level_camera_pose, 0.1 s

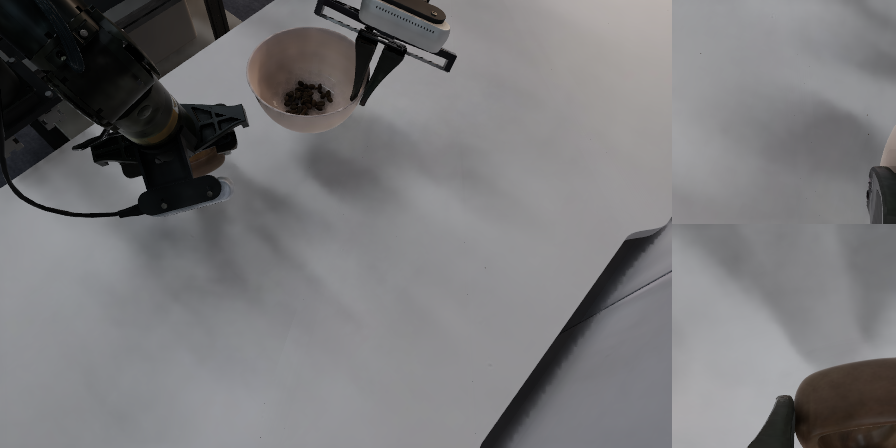R -178 468 336, 0 94 35, -96 9 -26, 76. L 30 423 395, -36 80 -48, -92 -23 31, 4. Camera 545, 0 89 46, 100 0 0
R455617334500594535404509474076 L507606349464580452408477531004

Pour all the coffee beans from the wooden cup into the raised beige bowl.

R456622334493589546402501482035 L505612349462580454409475532000
